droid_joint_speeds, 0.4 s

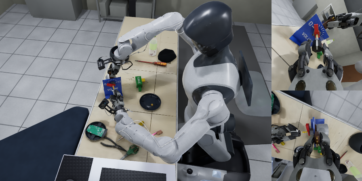R joints 48 -88 -55 -68 61 13 48, 581 -64 188, 38 11 -92, 38 -93 5, 15. L joints 24 -49 -9 -76 -33 -34 -13, 534 36 122, 40 -91 1, -51 -22 83, 34. Camera 291 835 1122, 9 -64 -76, -99 -15 1

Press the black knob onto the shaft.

[0.00, 0.00, 0.00, 0.00, 0.00, 0.00, 0.00, 1.00, -0.01, -0.04, 0.00, 0.03, 0.00, 0.01, 0.00, 1.00]
